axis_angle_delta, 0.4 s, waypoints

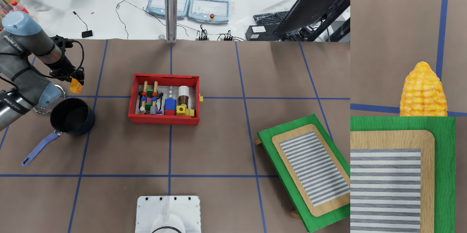R 265 -674 252, -3 8 -100, 30 -95 -8, 43. L 612 423 128, 0 0 -100, 8 -100 0, 35. Camera 188 -20 788, 36 -1 -93, 0 -100 1

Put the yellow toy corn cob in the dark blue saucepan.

right position: 0.0 0.0 0.0; gripper: 4.4
left position: -15.3 2.5 3.8; rotation: 0.00 0.09 1.00 5.3; gripper: 0.0
